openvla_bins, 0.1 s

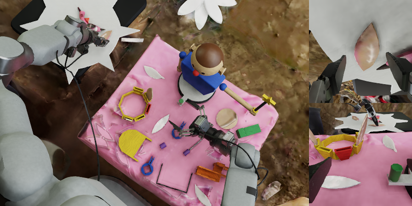R 86 30 1225, -74 -53 41, 64 -74 20, 100. L -227 -288 1420, 30 -16 94, -81 -57 16, 55. Camera 1275, 0 -26 -97

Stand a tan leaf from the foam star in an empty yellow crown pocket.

128 128 128 128 128 128 255 129 128 129 128 128 128 142
